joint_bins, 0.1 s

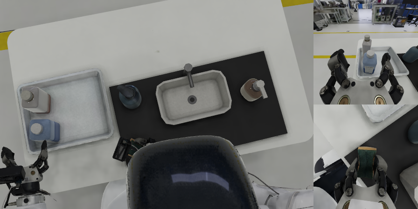R joints -88 -75 34 -104 -88 -3 58, 213 76 41, 26 46 -85, 87 -49 1, 45. L joints 122 -17 -52 -110 15 28 67, 277 389 205, 100 1 -7, 1 -100 0, 100. Camera 160 20 1348, 15 -2 -99, -16 -99 0

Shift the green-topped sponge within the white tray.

130 125 126 131 128 128 128 0 128 128 128 128 128 128 128 215
